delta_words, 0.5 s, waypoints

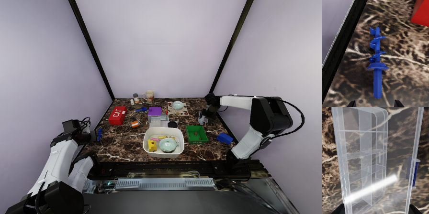R 365 571 509, -2 98 21, 91 10 -39, 66. L -468 563 337, -21 81 55, 94 1 34, 42. Camera 643, 0 65 76, 100 0 0

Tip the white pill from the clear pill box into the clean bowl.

R right 2 down 42 near 5 tipnear 3 cw 1 tipright 2 close 6 L right 0 tipaway 0 close 1
